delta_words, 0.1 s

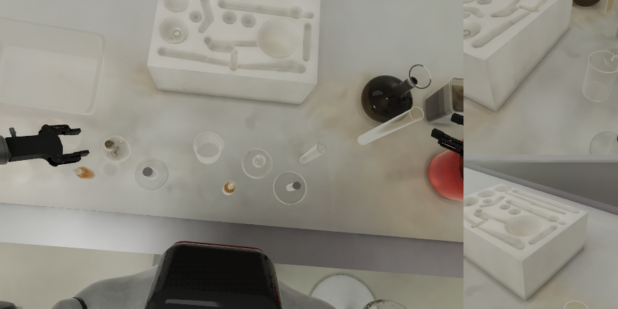R 490 560 176, -45 62 64, 82 0 58, 53. L -314 669 158, 63 72 29, 42 0 -91, 49. Camera 854, 6 98 20, 100 -6 0

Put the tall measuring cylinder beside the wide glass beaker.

R left 1 away 2 tipaway 0 open 1 L right 0 tipaway 0 open 1
